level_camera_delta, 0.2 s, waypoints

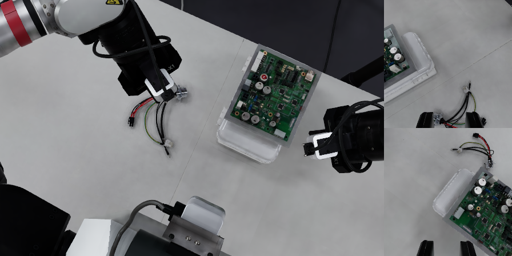R 248 885 114, -55 83 2, -19 -15 97, 23. L -56 874 213, 40 77 -49, -82 6 -57, 27. Camera 1166, 0 99 16, 100 0 0

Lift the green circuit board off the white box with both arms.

R501505512502493495499 L513505501506508501499
